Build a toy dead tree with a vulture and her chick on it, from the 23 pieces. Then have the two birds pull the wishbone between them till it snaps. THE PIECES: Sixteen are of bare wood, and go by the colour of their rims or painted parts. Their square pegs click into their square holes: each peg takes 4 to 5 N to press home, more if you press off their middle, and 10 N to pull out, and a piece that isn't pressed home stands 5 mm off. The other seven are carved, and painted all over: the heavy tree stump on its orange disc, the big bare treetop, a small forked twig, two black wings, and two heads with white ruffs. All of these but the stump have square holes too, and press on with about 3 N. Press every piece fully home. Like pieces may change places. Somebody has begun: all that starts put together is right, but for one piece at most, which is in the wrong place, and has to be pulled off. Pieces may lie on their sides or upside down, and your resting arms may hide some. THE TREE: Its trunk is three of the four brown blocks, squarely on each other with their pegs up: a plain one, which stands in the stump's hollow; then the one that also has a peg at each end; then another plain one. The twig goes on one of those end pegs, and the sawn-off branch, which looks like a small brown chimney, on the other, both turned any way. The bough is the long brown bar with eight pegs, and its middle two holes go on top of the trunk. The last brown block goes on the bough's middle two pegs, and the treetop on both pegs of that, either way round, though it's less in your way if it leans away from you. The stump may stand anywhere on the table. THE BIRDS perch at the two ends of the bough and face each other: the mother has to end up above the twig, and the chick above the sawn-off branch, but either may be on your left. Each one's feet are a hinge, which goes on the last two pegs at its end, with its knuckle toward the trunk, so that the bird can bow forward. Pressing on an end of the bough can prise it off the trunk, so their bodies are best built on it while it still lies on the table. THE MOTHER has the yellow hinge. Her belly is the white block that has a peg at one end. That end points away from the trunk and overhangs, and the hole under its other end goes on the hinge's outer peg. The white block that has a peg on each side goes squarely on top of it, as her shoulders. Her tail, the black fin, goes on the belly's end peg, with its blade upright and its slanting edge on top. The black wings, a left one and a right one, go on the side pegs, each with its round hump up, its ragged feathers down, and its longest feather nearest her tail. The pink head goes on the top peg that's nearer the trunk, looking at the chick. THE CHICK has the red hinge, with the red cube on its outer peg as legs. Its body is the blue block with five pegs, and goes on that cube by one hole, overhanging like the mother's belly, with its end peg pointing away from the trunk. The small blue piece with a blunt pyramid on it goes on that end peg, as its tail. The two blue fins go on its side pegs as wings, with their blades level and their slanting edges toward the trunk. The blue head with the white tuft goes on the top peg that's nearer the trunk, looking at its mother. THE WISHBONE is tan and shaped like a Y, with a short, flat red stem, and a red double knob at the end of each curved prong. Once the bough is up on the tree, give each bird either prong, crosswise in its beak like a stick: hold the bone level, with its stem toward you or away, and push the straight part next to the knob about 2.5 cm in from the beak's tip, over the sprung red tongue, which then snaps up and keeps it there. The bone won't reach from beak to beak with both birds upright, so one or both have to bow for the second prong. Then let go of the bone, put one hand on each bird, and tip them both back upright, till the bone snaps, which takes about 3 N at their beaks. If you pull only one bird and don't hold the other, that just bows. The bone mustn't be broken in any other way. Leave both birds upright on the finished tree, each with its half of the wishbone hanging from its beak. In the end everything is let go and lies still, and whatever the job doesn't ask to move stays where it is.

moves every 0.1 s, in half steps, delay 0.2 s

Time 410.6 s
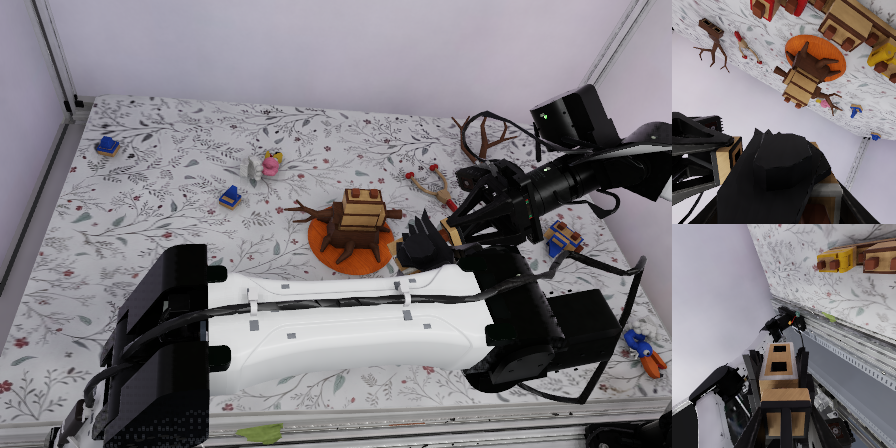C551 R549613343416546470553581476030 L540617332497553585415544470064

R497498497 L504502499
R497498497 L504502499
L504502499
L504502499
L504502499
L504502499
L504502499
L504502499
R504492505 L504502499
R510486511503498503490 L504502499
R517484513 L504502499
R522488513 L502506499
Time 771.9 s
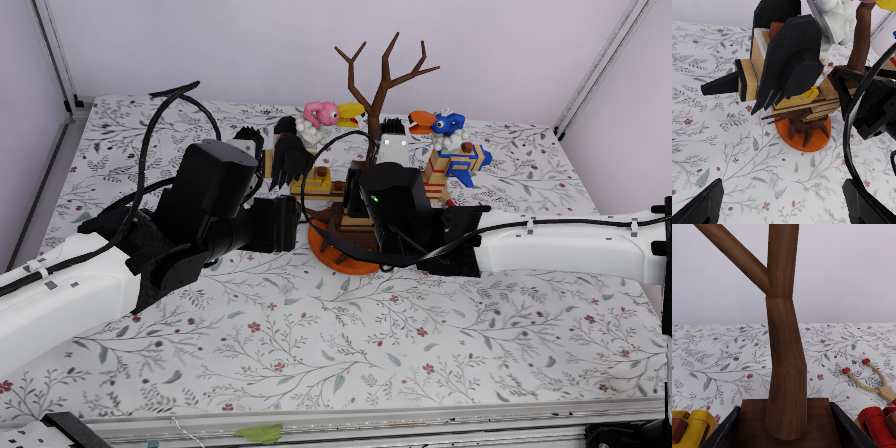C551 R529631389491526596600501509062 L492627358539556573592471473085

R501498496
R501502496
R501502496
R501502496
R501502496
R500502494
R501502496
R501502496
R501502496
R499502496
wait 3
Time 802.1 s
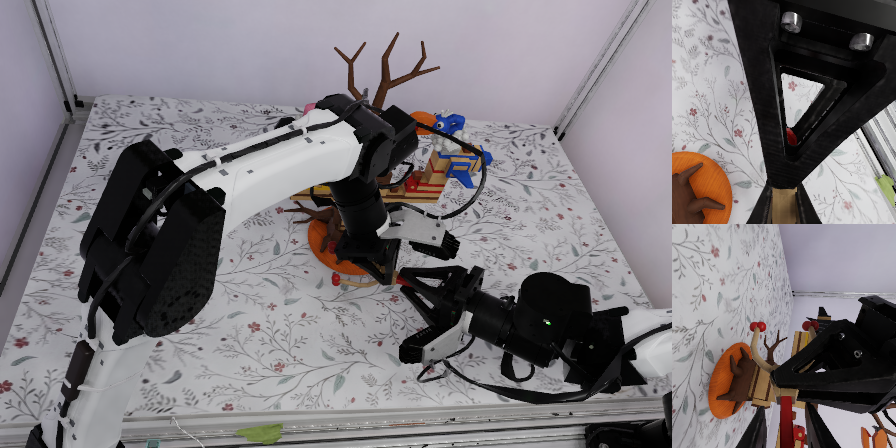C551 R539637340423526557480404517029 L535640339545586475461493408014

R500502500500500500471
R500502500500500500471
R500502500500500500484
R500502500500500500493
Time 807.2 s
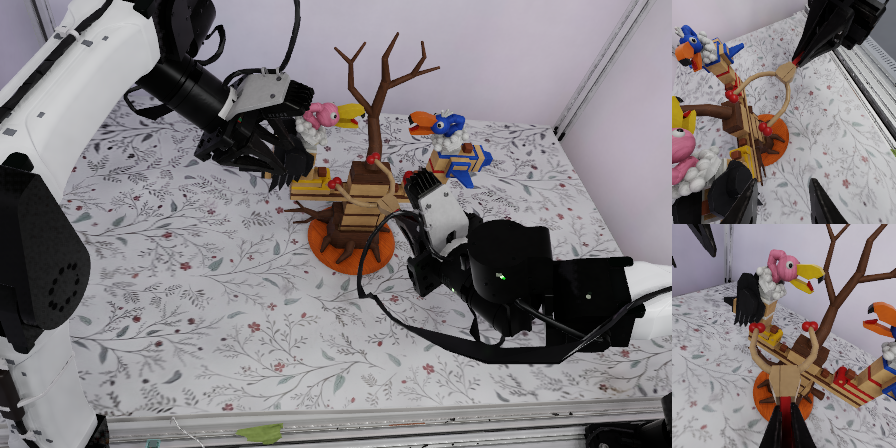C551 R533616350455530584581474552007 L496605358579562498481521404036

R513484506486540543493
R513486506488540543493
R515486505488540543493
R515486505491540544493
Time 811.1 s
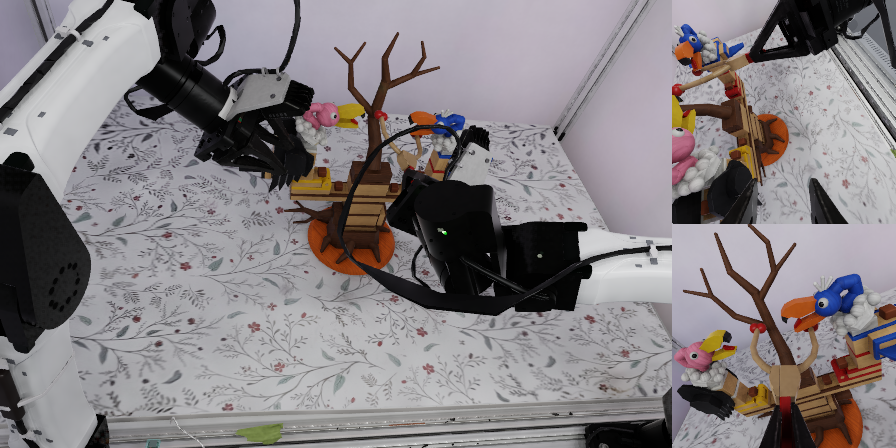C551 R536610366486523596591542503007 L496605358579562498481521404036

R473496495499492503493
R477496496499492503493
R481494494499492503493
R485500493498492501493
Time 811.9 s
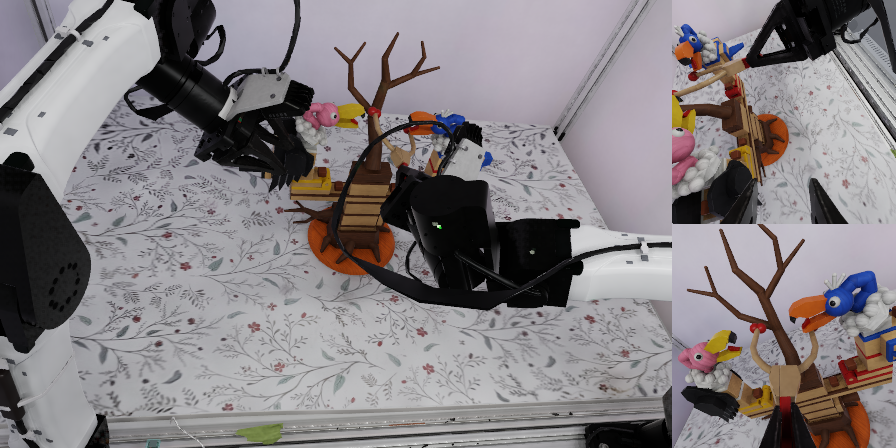C551 R534610367484523596590543505007 L496605358579562498481521404036

R494498496
R495498498
hold
hold
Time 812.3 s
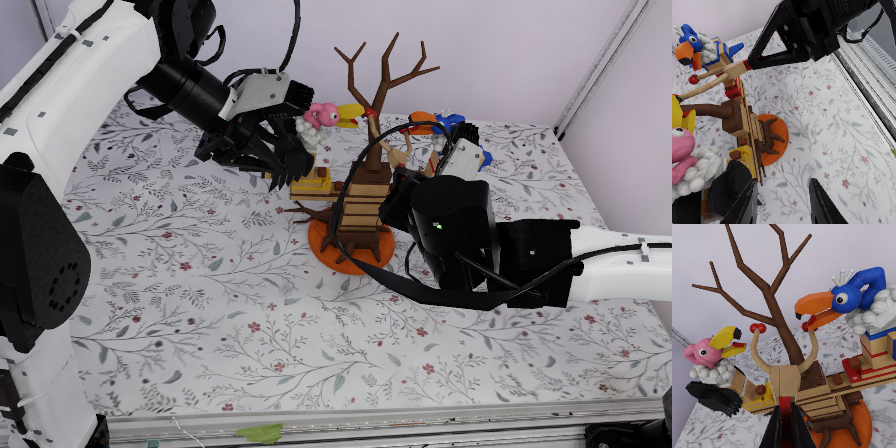C551 R533610366482523596590543507007 L496605358579562498481521404036

hold
hold
hold
hold
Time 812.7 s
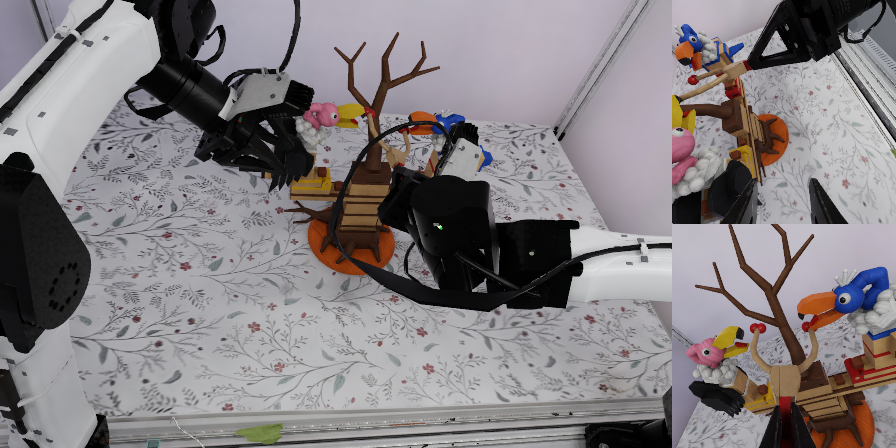C551 R533610366482523596590543507007 L496605358579562498481521404036

R500500500
R497500499
R496500499
R493500498
R494498500
R494498500
R496498499
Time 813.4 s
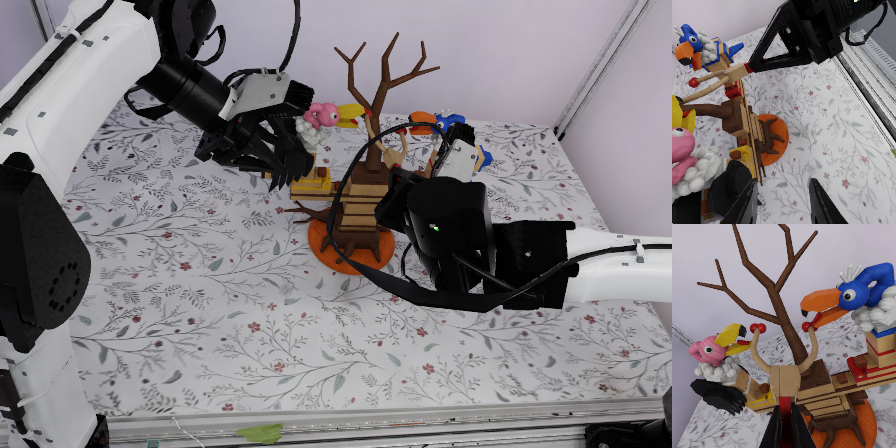C551 R531610366481523596590543507007 L496605358579562498481521404036

R496498499
R496500499
R496500499
R497502499
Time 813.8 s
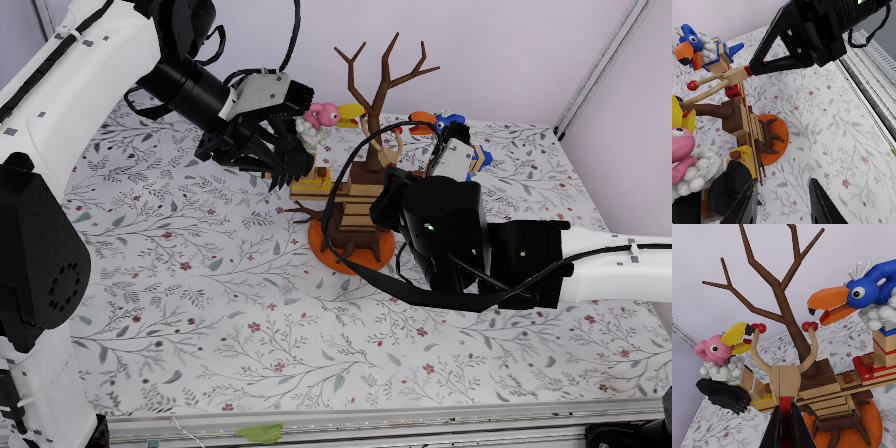C551 R530609366481522596589544508007 L496605358579562498481521404036

R498504501
R498502501
R498502501
R497502499500502494493
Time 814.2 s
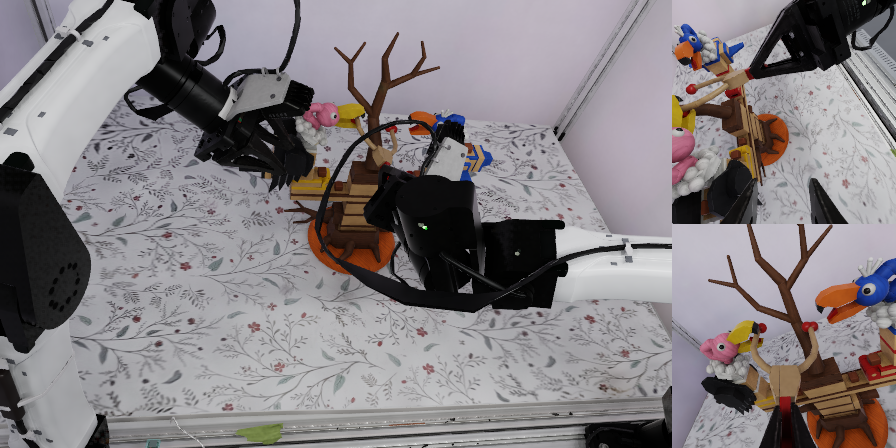C551 R528609366480522595589544509007 L496605358579562498481521404036

R497502497500502489493
R495500498502504482493
R493498498501504474493
R494496500502504471493
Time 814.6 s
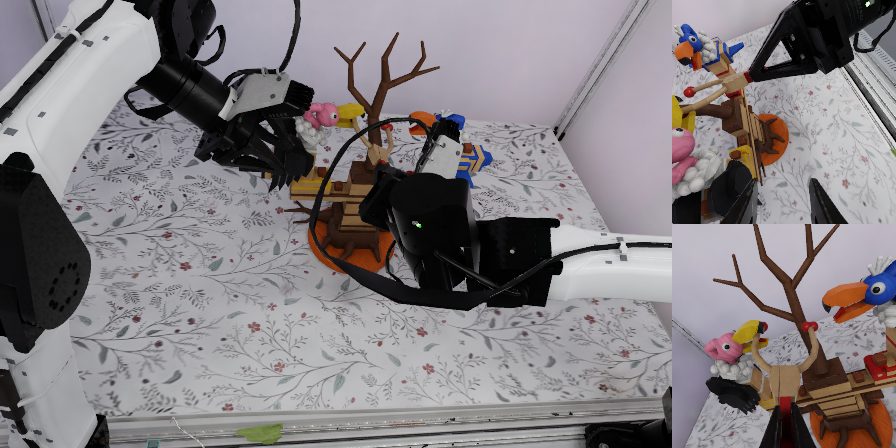C551 R526609366480522595590544509007 L496605358579562498481521404036

R497496499502502470493
R497496497504502469493
R497494497504504469493
R499498498504504475493
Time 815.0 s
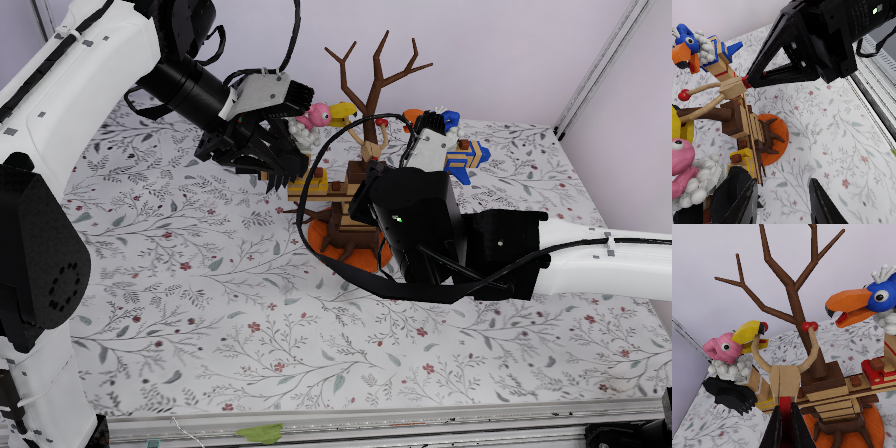C551 R524608366483523596593535508007 L496605358579562498481521404036

R504502499501502480493
R508504497500502487493
R508500497499502492493
R508500497500502494493
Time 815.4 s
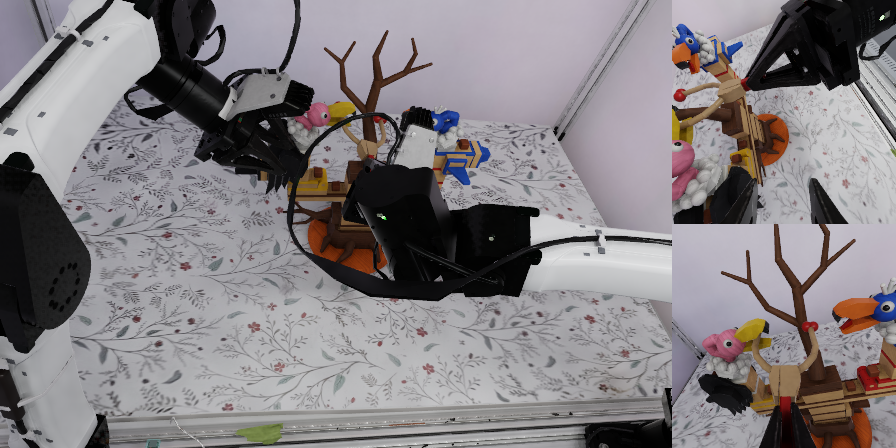C551 R522608366486523596596526508007 L496605358579562498481521404036

R508500497
R508500499
R508500499
R506498500
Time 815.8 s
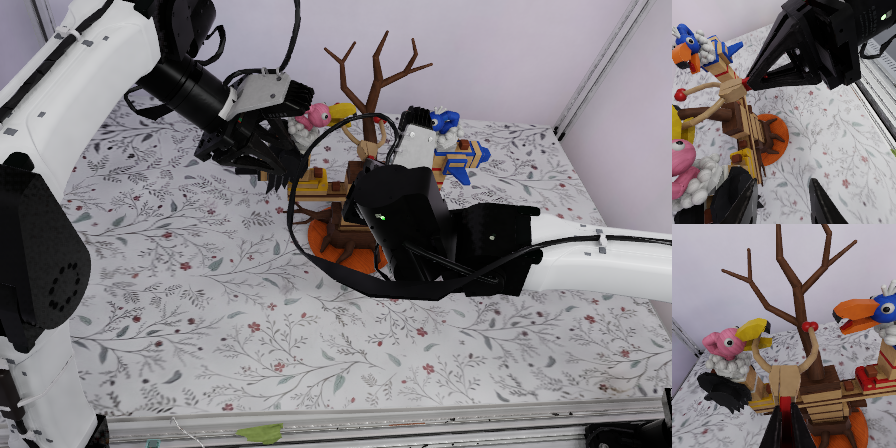C551 R522608366486524596597524508007 L496605358579562498481521404036

R506498500
R504496501
R505496502
R503496503
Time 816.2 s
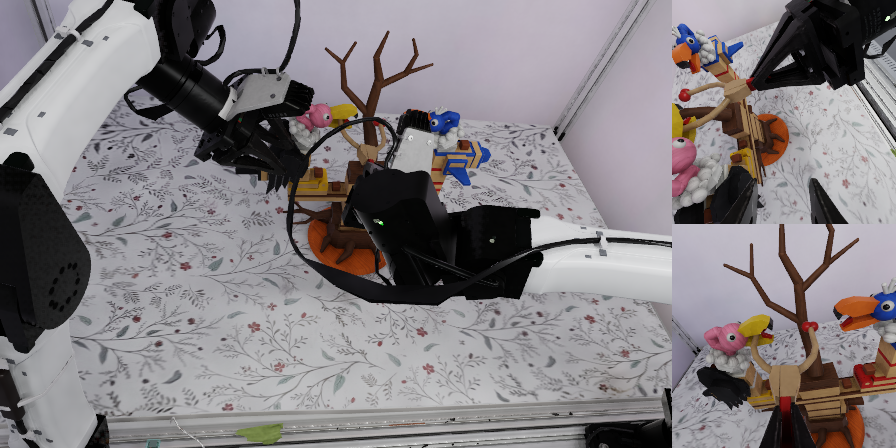C551 R522608365486524596597522509007 L496605358579562498481521404036

R503496503
R503496501
R501496502
hold
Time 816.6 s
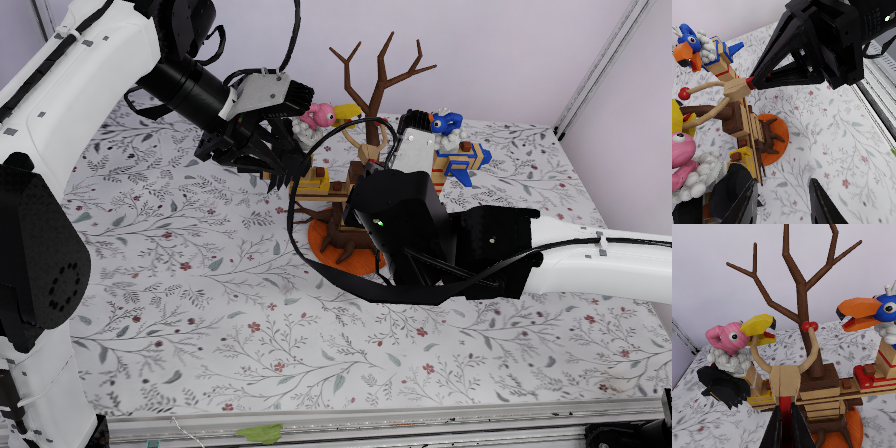C551 R523608365487524596597522508007 L496605358579562498481521404036

hold
R505494502500500489493
R510490505500500477493
R515488505499500475493
R517494506501502478493
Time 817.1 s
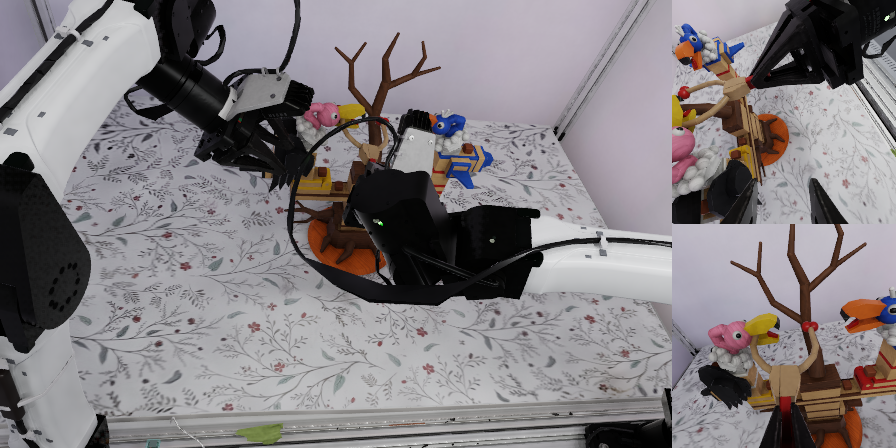C551 R523608365487524596598520508007 L496605358579562498481521404036

R522504507500502483493
R524504508502502489493
R524502508501502491493
R529502509501502491493
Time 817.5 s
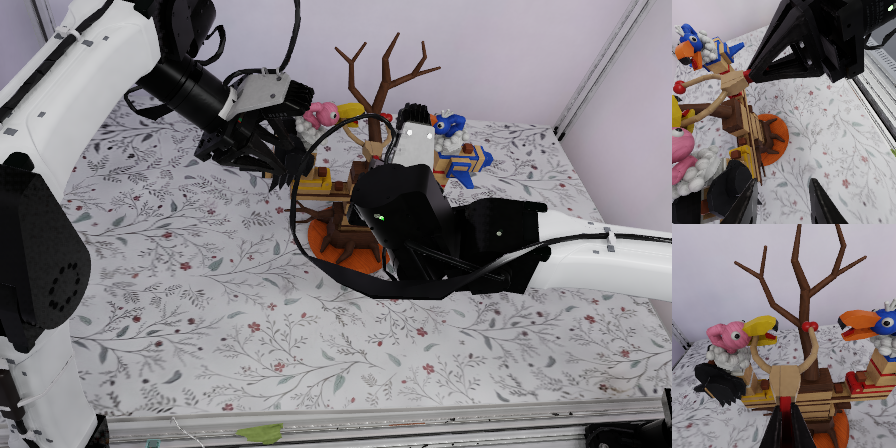C551 R524607365488525596599513509007 L496605358579562498481521404036

R531498508501502491493
R530500506501502491493
R524498506502502493493
R519500506
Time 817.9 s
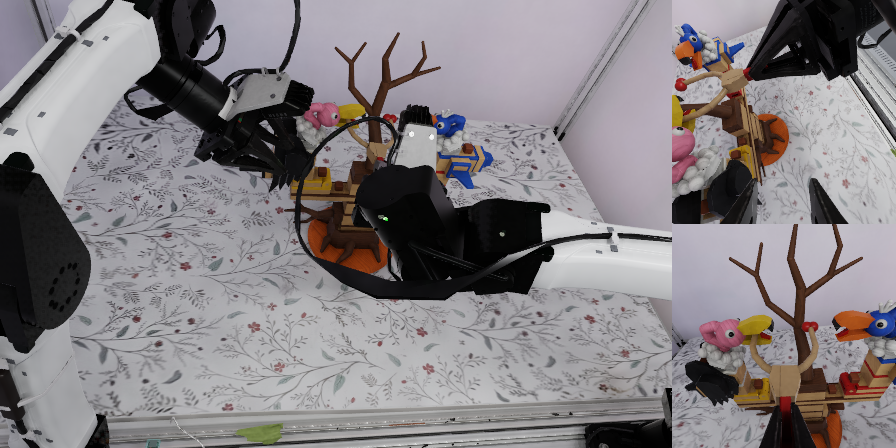C551 R526607365489525596599510509007 L496605358579562498481521404036

R517500506
R517500506
R517500506
R517500505
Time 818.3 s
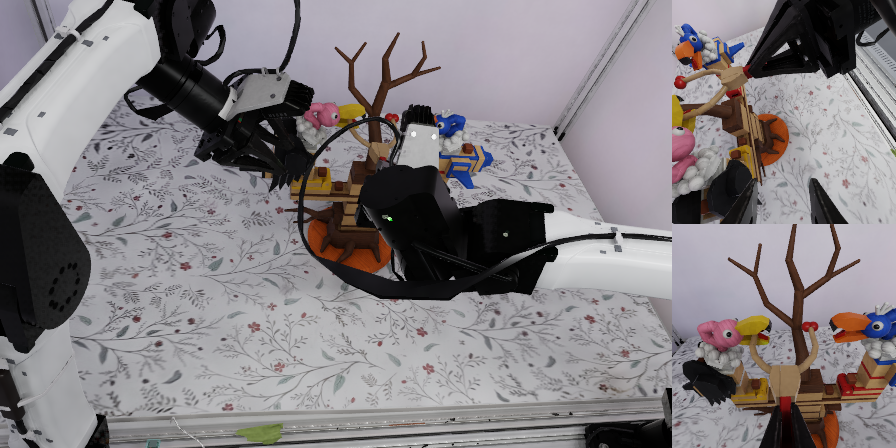C551 R526607365489525596599509509007 L496605358579562498481521404036

R513500506
R508500505
R506500504
R503500503
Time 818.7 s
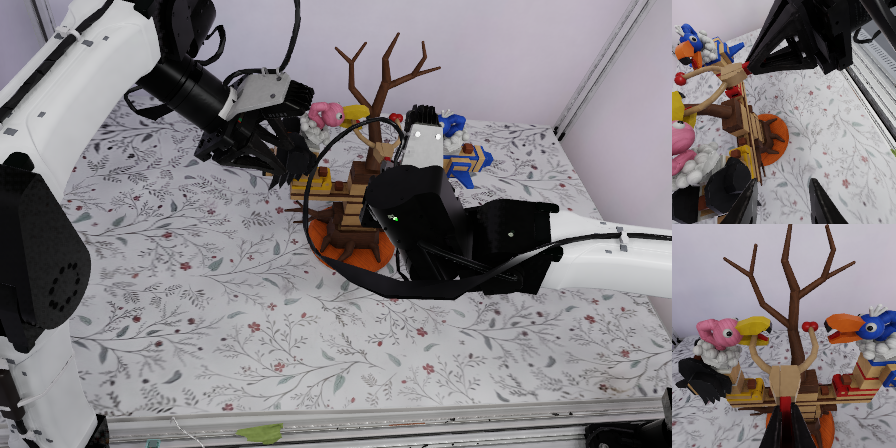C551 R528607366489525596599508509007 L496605358579562498481521404036

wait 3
R503500501
R506500504499502498493
R508500504
R510500503
R511500502501502496493
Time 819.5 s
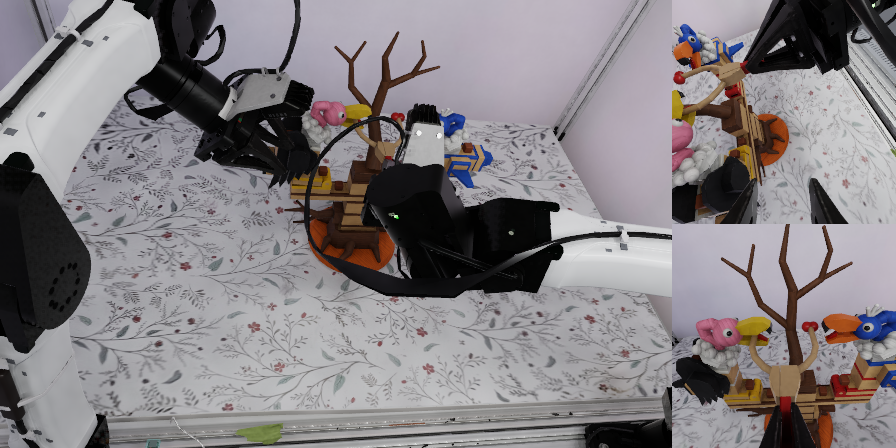C551 R528607366490525596599507508007 L496605358579562498481521404036

R513500500500500494493
R513500500500500494493
R513500500499500492493
R513500500500500494493
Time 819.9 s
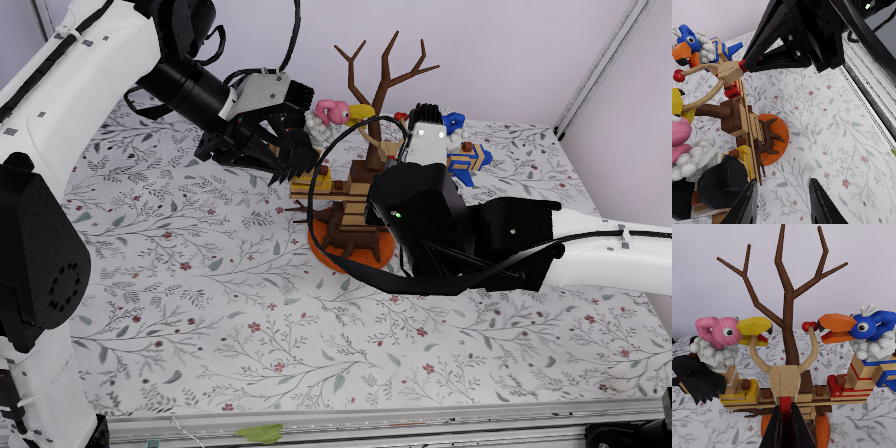C551 R530607367491525596600506508007 L496605358579562498481521404036

R513500500499500492493
R513502500501500491493
R511500500501500491493
R513502500500500489493
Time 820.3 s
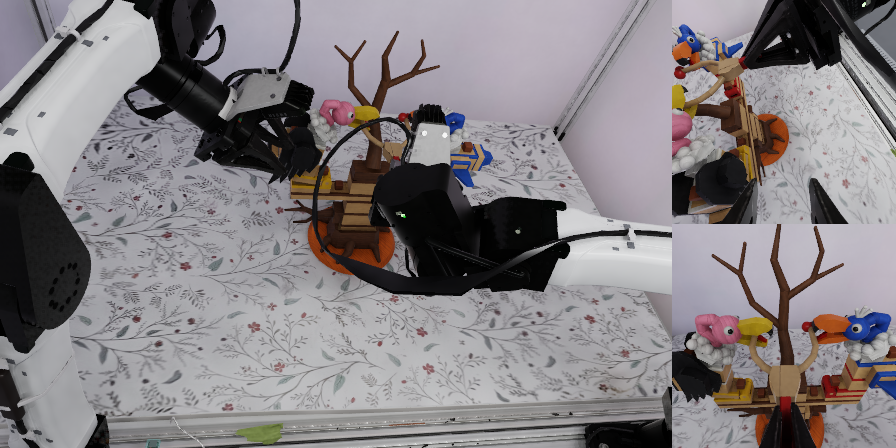C551 R531607367492525596600504508007 L496605358579562498481521404036

R513500500500500489493
R515502501502500487493
R517502500501500485493
R520504501502500482493
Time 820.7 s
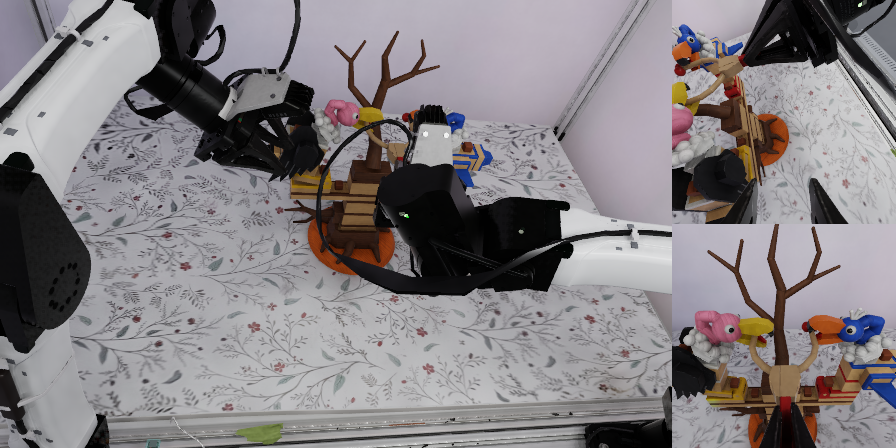C551 R533608367493525596600499508007 L496605358579562498481521404036

R520504501501500480493
R515504501502500482493
R513504502502500482493
R515506501501500480493
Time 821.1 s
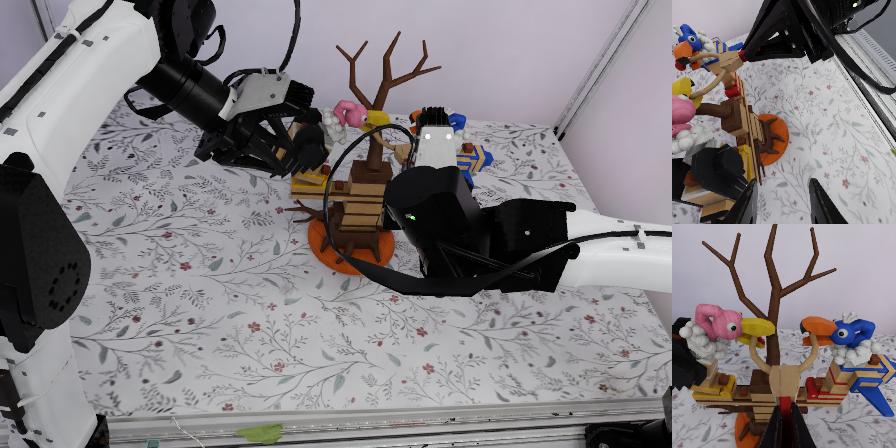C551 R536608367494525597599492508007 L496605358579562498481521404036

R515506501501500478493
R515504501501500480493
R510504498501500485493
R508502497500500489493
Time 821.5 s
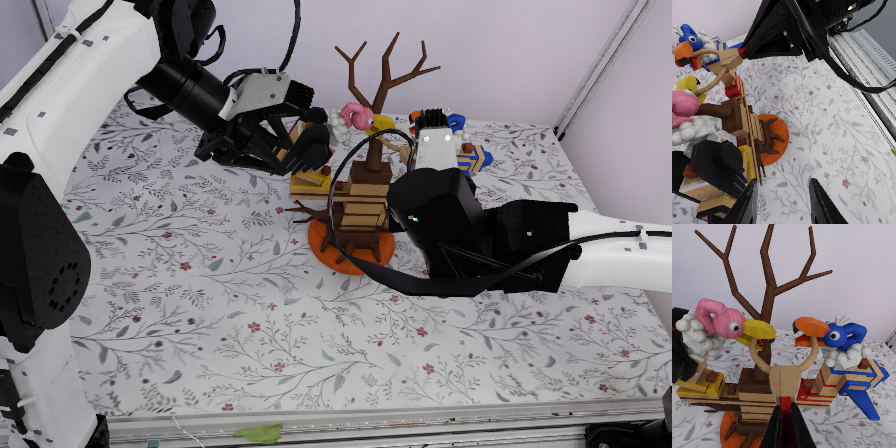C551 R538609368497525597598484507007 L496605358579562498481521404036

R501500497500500494493
hold
hold
hold
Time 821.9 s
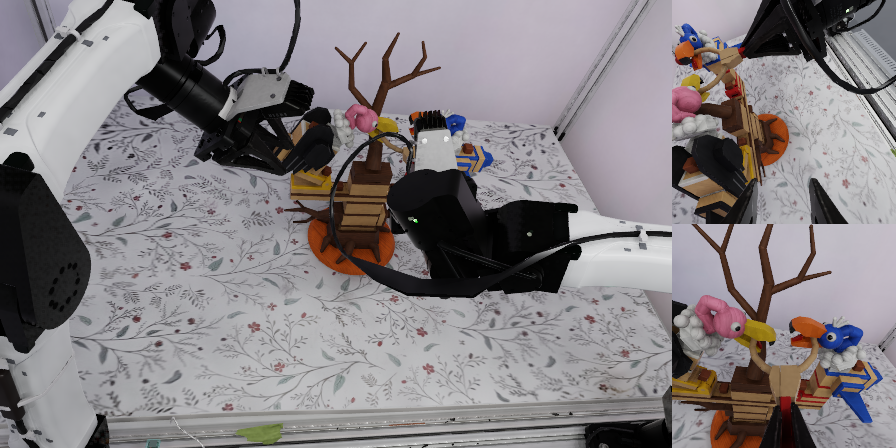C551 R539609368498524597598480507007 L496605358579562498481521404036

hold
hold
R497498499
R496498499
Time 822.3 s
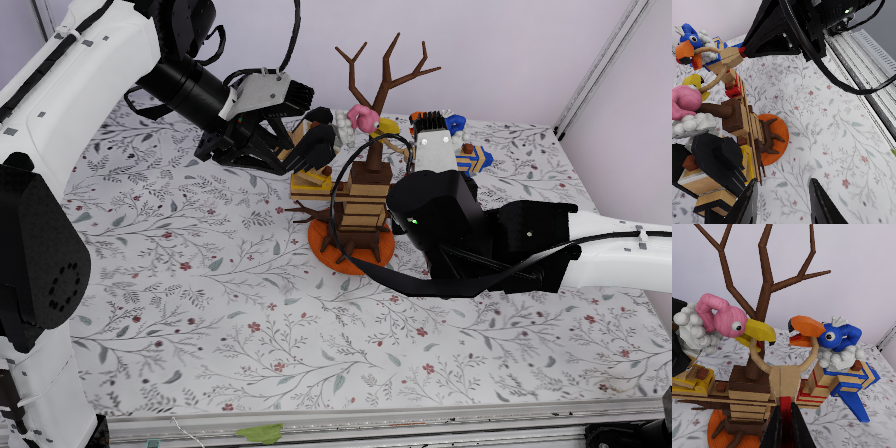C551 R539610368499524597597478507007 L496605358579562498481521404036

R495498498
R496498499
R496498499501498502540 L500500500500500500540
R496498499501498502540 L500500500500500500540
R496498499501498502540 L500500500500500500530
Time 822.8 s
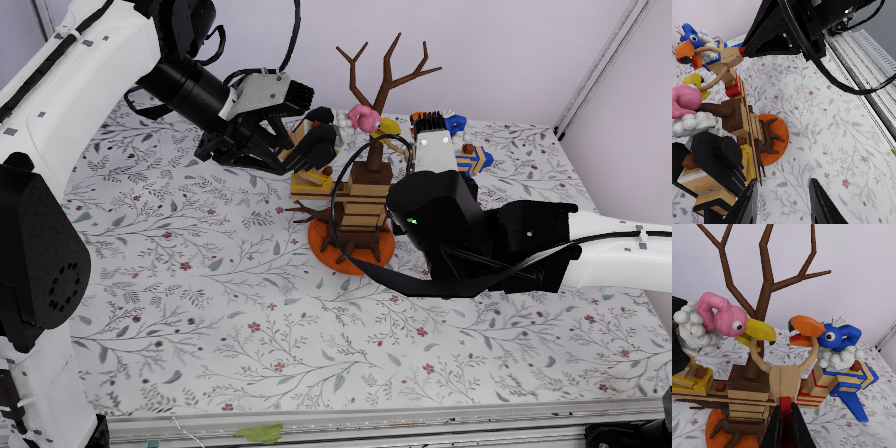C551 R539610368499524597597477507010 L496605358579562498481521404043

R496498499499498503521 L500500500500500500506
R493496486499498504516 L504496505502500506500
R492496471498498505508 L510492509503498509500
R492490448 L516482520508494516500
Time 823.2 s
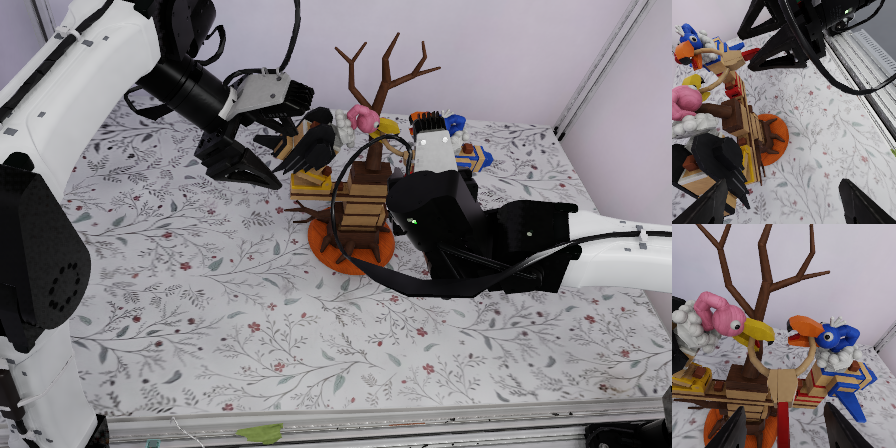C551 R540610368499524597597476507060 L496605358579562498481521404080

R495486427 L522478524508490523500
R512478423490498495500 L526468531511484530500
R533474433484496485500 L525462538515476535500
R561474469473496474500 L523464539515468535500
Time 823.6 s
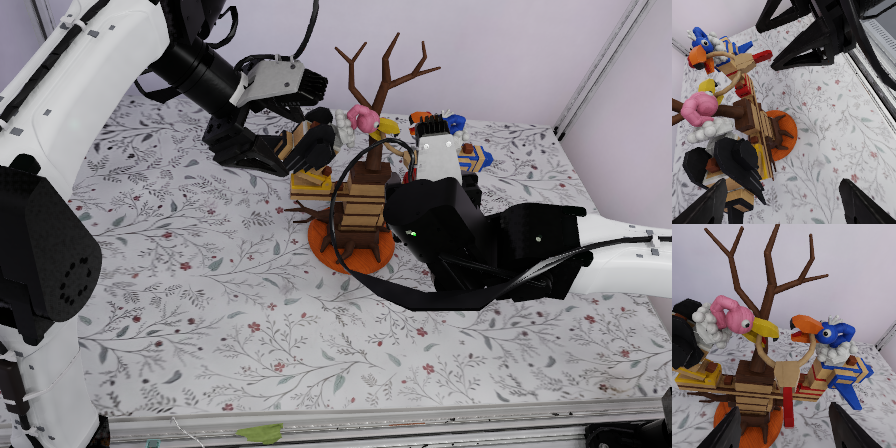C551 R538607361497525597597478509064 L498601362574567504481526405080

R581480500465494464500 L518470536517460534500
R591486516456490461500 L516482537515456531500
R594488523452486462500 L515486541519452527500
R586498520448478462500 L516494550521448522500
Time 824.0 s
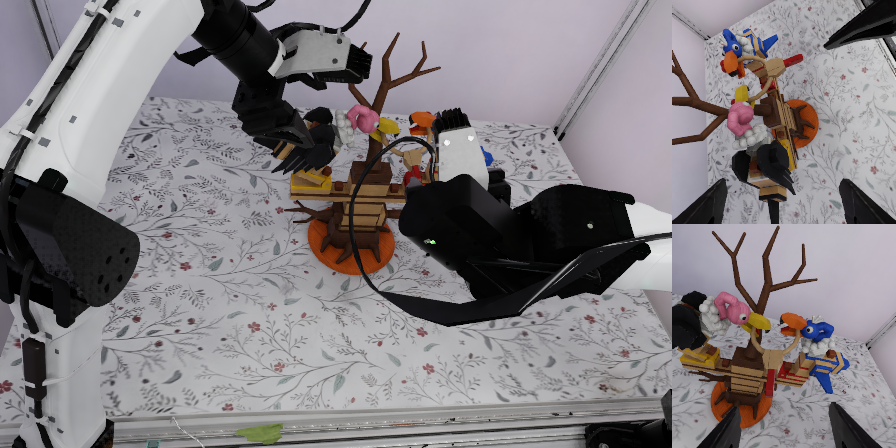C551 R544600357498533594595471512064 L504593367563575519487535407080

R575508513446472462500 L518498555523446517500
R559518510445466465500 L522506560529444511500
R550524509443464467500 L524510559534444505500
R539528507444458474500 L520512550540442498500
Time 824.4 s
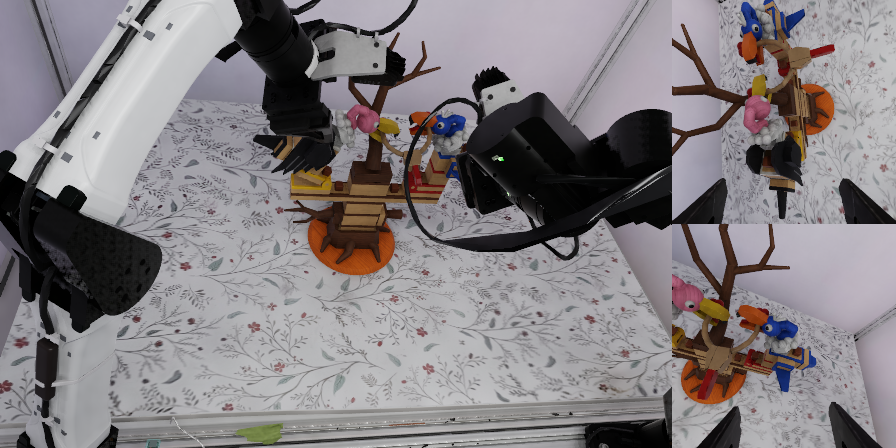C551 R558595363500551586589462523064 L508594370548580535499540408080

R530528506445454478500 L521496546548442491500
R519530506445450484500 L517492541550444486500
R511528507446446488500 L514488539552448479500
R500530511451442494500 L513488546546456479500
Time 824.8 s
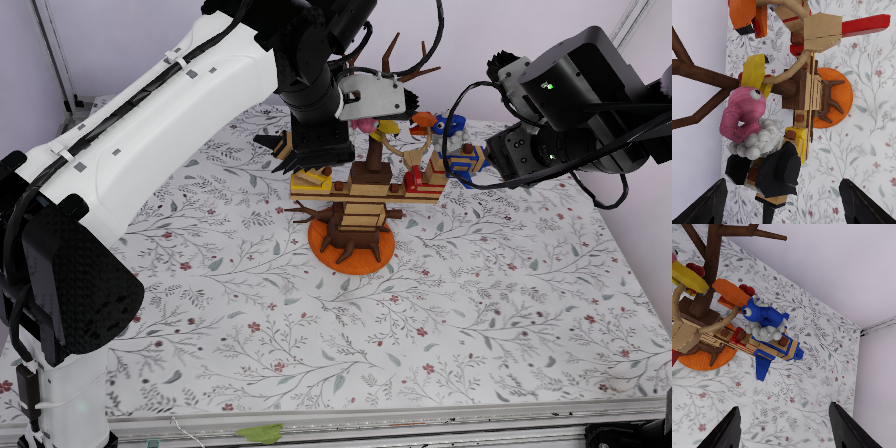C551 R567594368495568573581460543064 L512605372532581550515547413080

R491540516454438496500 L510486552539466479500
R483544519458436501500 L510468550533476479500
R478534521462434507500 L505464537526482484500
R476524522467432514500 L504462524520488486500
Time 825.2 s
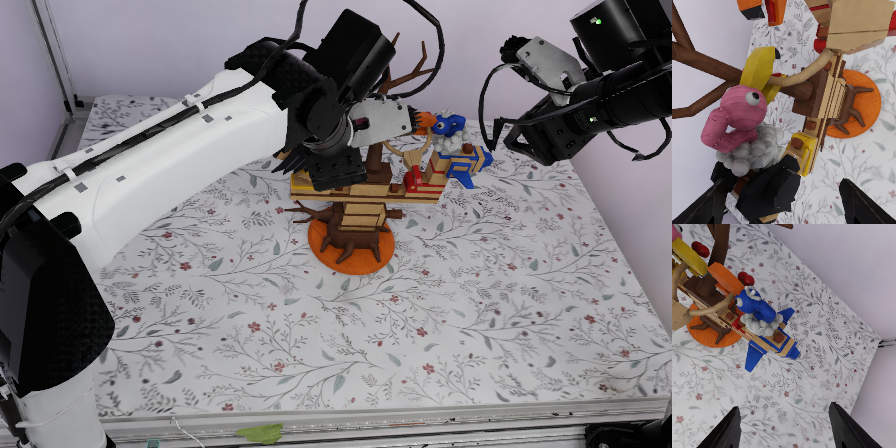C551 R572593374484579559570467564064 L514611375525573564529557423080

R478518521473430520500 L502464516517490489500
R479516518477430525500 L502470512514492491500
R480516514481430528500 L502472510514494493500
R475510513486432533500 L503474508512496493500
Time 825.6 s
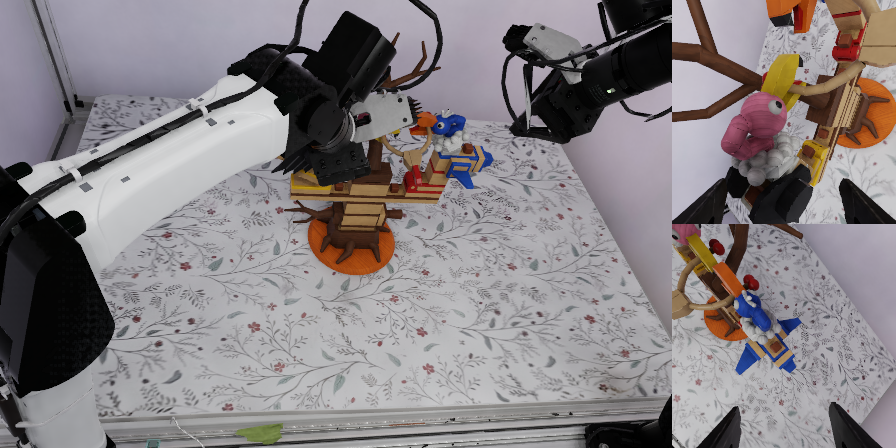C551 R575593381468583545554477581064 L514609378525569568534560427080

R473508514490432536500 L501478504509498495500
R474510510491434539500 L501482502505498496500
R472510510492436543500 L501492502
R470520505489438547500
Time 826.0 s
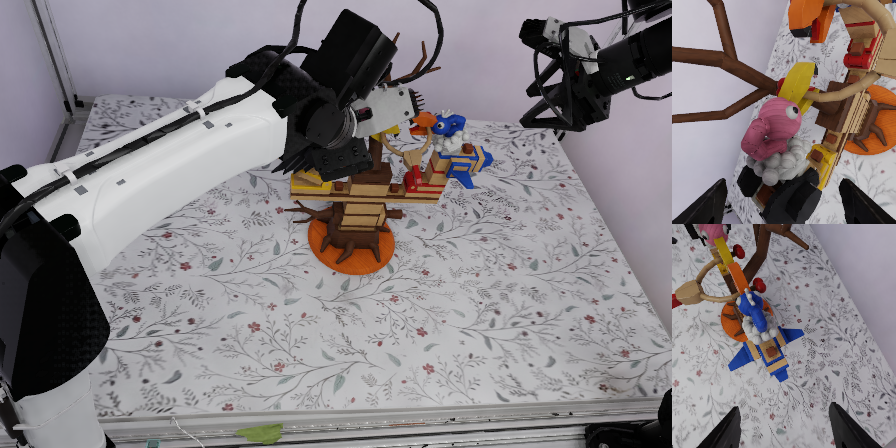C551 R577593387450580532534484593064 L515607379525565572537562431080

R463530503486440550500
R456548501481444554500
R451558501480448556500
R439556497483456553500
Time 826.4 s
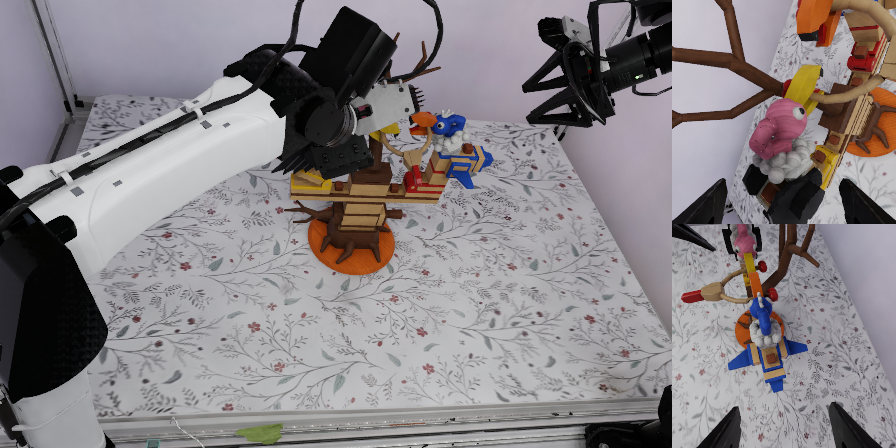C551 R578595390432571518515489598064 L514606379525564573538563432080

R434538494490466548500
R432524495492472543500
R439512490495478538500
R448498487496482531500
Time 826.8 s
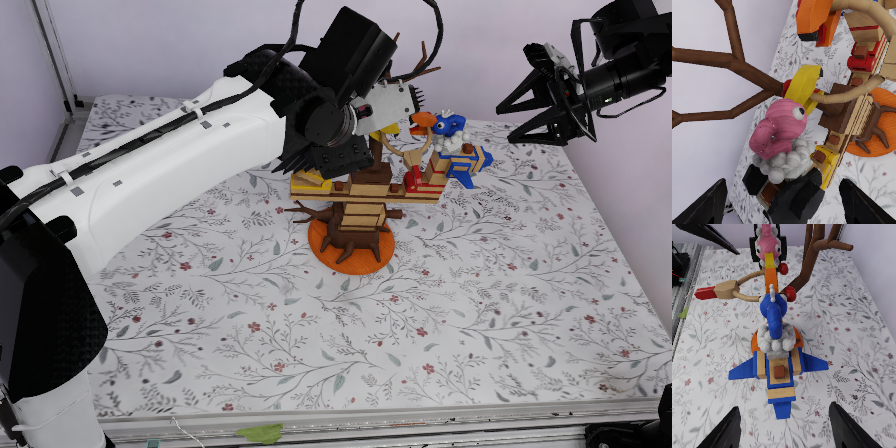C551 R574606391421561502501498600064 L514606379525564573538563432080

R453504483493484526500
R456496480493488522500
R458498477490488521500
R461498476489490517500 L499506498
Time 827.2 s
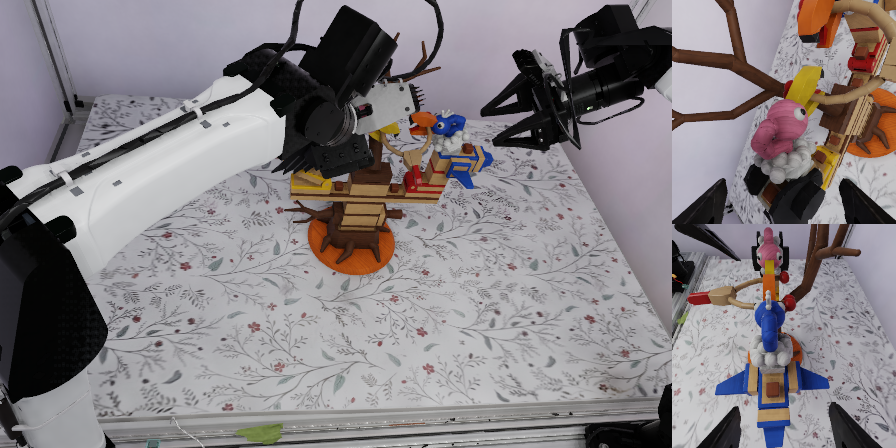C551 R570608392417556500497495600064 L514605379525564573538563432080

R463494475489492517500 L499506498
R463494473487492517500 L502506499
R467494474487492516500 L500506500
R473488474487492516500 L500504500
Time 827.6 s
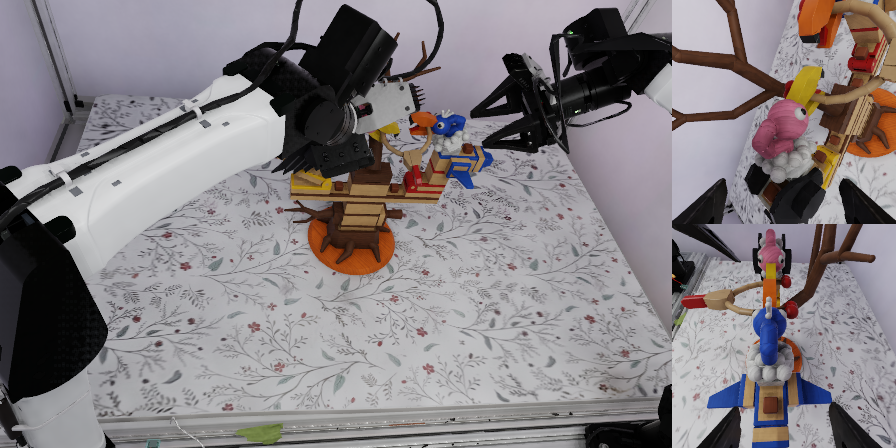C551 R567610392416555499495494600064 L514605379525564573538563432080

R478486476488492515500
R483486476488492515500
R482486475488492515500
R482486475488492515500
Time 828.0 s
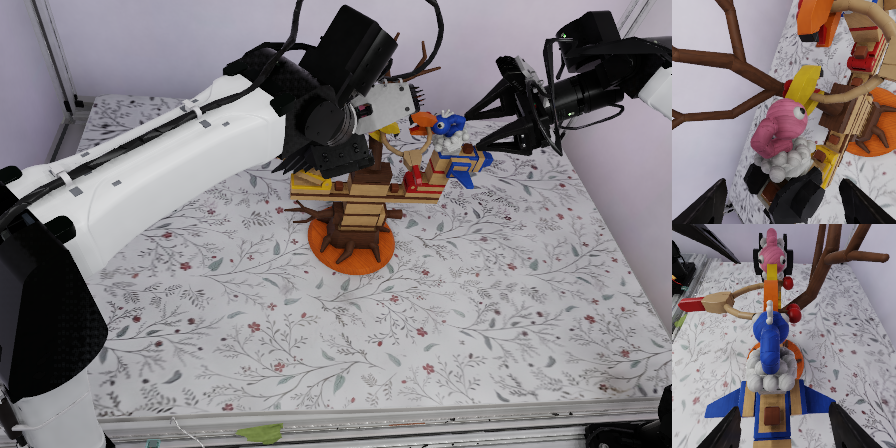C551 R565611392416554499495494600064 L514606379525564573538563432080

R483488476488492515500
R486486480491494512500
R491486486495496510500
R494488489496496508500
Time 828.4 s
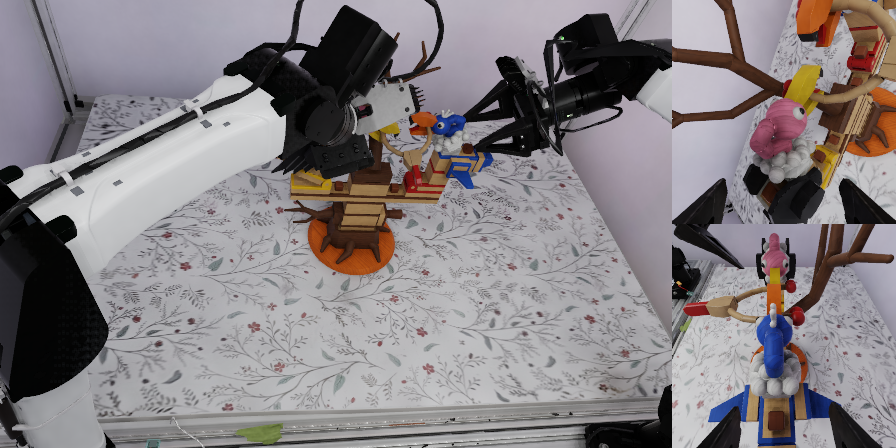C551 R564611391414552496494498600064 L514606379525564573538563432080

R498492494
hold
hold
R503504503
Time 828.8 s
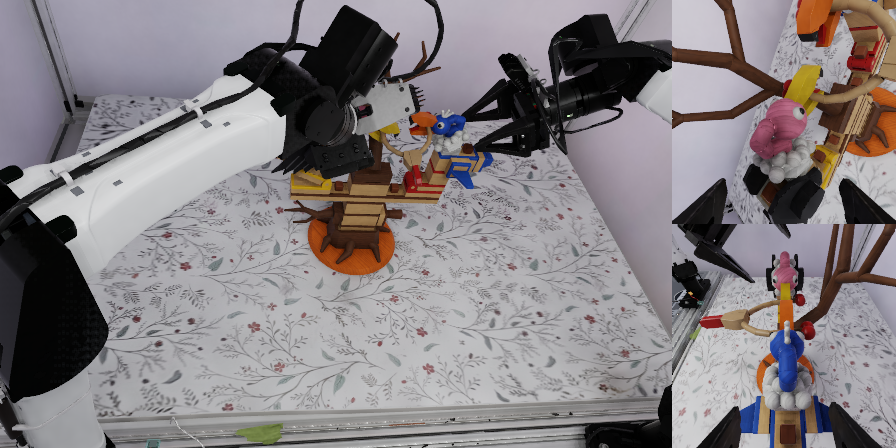C551 R563608388412548493492499600064 L514606379525564573538563432080

R503504503
R503504503
R503504503
R503504503
R503504503
R501504504
R501504504
R495506504501502496500 L501508508
R489508506501502491500 L504516516502502499500
R482512504502502493500 L506520521
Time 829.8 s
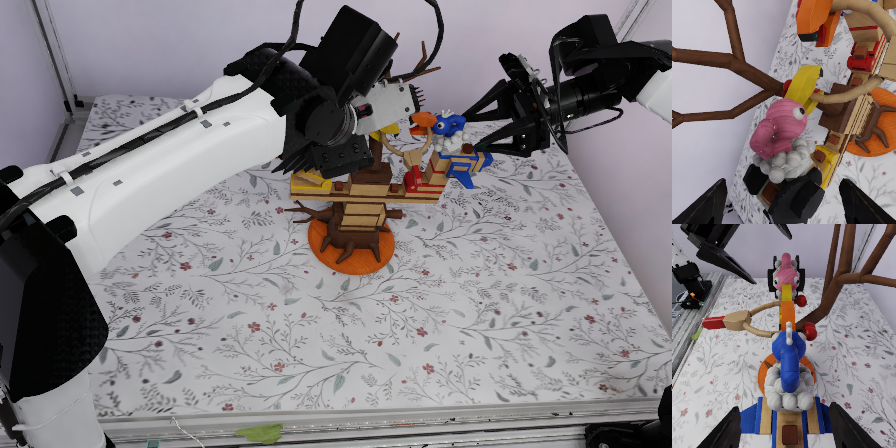C551 R563608388412547493492500600064 L514606379525564573538563432080

R476520504502502493500 L507522525
R472532504497502492500 L508520529
R470536505497502492500 L507516530
R477536508495504493500 L504510524
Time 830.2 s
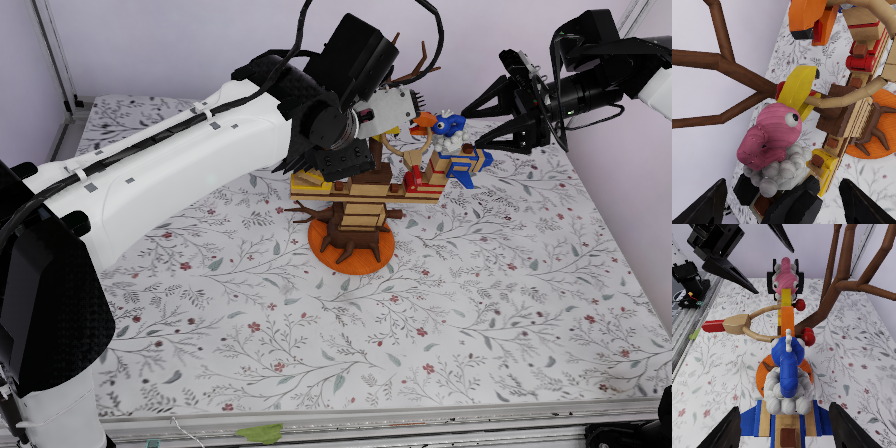C551 R561607388413548494491498600064 L516609381525565572537562431080

R481540511496504495500 L505508519
R481542511496504495500 L505504519
R481544511495504493500 L504504522
R476540509495504493500 L504508524
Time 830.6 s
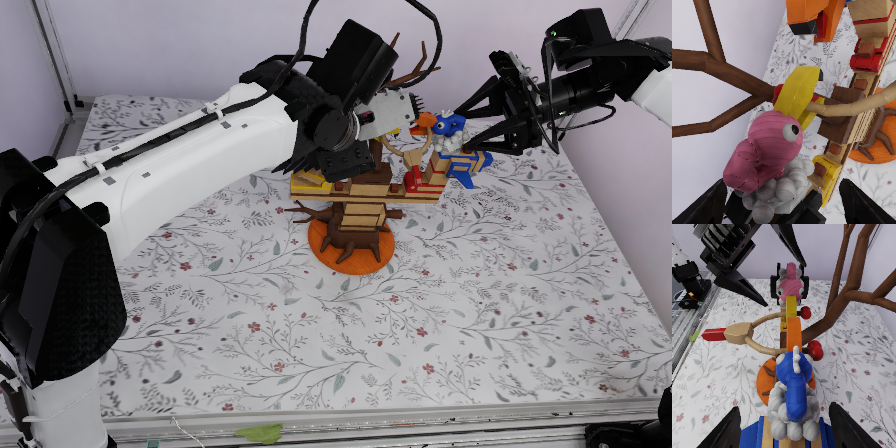C551 R558607387413548493490497599064 L516611383525565572537562431080

R476540511496504495500 L504508524
R478540510496504495500 L503502520
R485540512495504493500 L501496515
R489538510495504493500 L498494511
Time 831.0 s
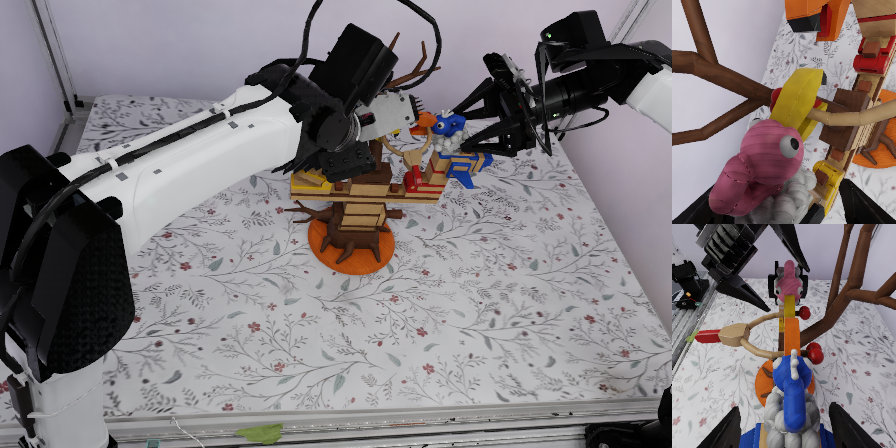C551 R556608387413548493491497600064 L517613385525565572537562431080

R494536513495504493500 L498494511
R493534511496504495500 L498494511
R493532511496504495500 L497494510
R495530508496504495500 L499494509
